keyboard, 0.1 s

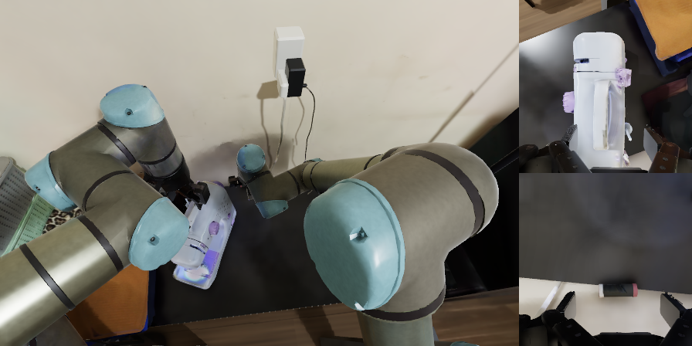R -42 785 473, -7 94 33, -97 1 -23, 87. L -184 543 274, 1 100 1, -96 0 27, 72. Camera 852, 0 84 55, 100 0 0

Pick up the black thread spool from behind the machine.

R> w1
